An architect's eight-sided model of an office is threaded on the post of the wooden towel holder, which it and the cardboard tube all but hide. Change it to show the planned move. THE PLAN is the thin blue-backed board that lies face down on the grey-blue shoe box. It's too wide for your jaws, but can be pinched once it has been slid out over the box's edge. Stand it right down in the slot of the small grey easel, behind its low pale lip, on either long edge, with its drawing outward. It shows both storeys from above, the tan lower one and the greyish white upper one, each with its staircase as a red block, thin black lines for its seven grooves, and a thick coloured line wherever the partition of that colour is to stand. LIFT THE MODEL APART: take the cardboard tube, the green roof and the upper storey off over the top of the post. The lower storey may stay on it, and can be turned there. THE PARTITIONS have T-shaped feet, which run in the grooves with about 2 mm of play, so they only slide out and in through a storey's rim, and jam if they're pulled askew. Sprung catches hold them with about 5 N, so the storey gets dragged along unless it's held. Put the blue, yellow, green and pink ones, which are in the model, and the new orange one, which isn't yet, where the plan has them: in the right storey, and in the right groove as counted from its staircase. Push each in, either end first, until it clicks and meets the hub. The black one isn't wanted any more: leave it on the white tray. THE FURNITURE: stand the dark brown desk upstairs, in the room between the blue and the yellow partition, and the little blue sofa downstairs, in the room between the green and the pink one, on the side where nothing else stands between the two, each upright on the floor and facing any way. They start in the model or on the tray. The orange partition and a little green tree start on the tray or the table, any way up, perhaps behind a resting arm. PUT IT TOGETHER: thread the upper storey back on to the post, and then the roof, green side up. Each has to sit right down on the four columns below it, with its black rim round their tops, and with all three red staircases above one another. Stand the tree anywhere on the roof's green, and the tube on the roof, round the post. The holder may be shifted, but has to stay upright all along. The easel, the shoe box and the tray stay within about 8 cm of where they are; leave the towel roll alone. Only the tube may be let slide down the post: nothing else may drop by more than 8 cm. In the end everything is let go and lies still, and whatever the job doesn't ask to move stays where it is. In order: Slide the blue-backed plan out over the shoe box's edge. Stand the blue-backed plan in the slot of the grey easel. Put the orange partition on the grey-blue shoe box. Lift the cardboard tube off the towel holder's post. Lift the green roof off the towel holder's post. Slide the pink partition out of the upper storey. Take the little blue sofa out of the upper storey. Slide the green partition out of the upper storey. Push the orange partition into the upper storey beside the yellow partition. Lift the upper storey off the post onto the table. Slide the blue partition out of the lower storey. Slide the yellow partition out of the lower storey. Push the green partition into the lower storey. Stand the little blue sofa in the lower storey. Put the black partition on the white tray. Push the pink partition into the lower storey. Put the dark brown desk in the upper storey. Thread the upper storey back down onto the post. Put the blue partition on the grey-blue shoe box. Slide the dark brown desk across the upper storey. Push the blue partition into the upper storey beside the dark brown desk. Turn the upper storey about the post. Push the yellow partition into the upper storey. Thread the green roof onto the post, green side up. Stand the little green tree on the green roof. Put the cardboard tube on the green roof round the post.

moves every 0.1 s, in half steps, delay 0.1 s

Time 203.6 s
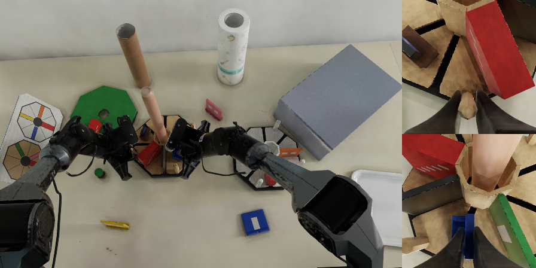C567 R484702323448584518536502593010 L452703322537592516541499409012

R500498500500500500509
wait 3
R504492498
R508484496
R522464493
R535446486
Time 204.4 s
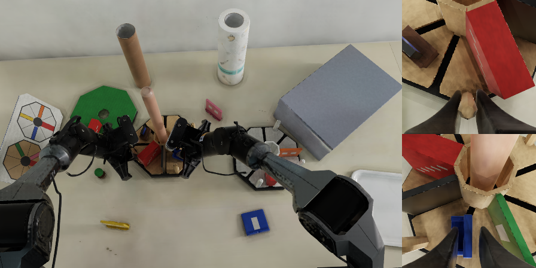C567 R485701323448583519537502593020 L452703322537592516541499409012

R545420482502498502500 L504500494500490500490
R549400482506498502500 L509500486500480500490
R541374484514498509500 L515500475500458500490
R531356485519498513500 L524502465500444500490
R515346483525498519500 L530502465502434498490
